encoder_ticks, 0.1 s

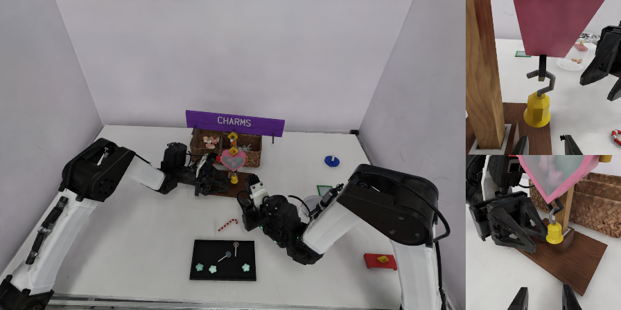R joints 53 119 41 61 21 6, 333 -51 72, 82 51 -27, 53 -85 0, 27. L joints -27 147 88 40 69 14, 412 8 50, -14 -98 -12, -99 13 7, 30. Camera -163 -11 691, 75 0 -67, 2 -100 2
2655,3398,2515,2737,2282,2118,27,1736,3725,3055,2500,2836,2204,30

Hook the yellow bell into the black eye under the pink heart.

2655,3398,2515,2737,2282,2118,27,1736,3705,3060,2541,2841,2215,30
